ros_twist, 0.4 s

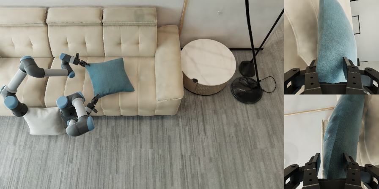R 95 -585 527, 84 -53 13, 18 4 -98, 37. L 444 -457 556, -22 -93 -29, -24 -24 94, 36. Camera -966 -1030 2673, 45 0 -89, 0 -100 0

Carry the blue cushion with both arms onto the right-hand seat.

right_twist: {linear: {x: 0.000, y: 0.000, z: -0.004}, angular: {x: 0.00, y: 0.00, z: 0.00}}
right_gripper: {position: 0.000}
left_twist: {linear: {x: 0.000, y: 0.000, z: -0.005}, angular: {x: 0.00, y: 0.00, z: 0.00}}
left_gripper: {position: 0.000}
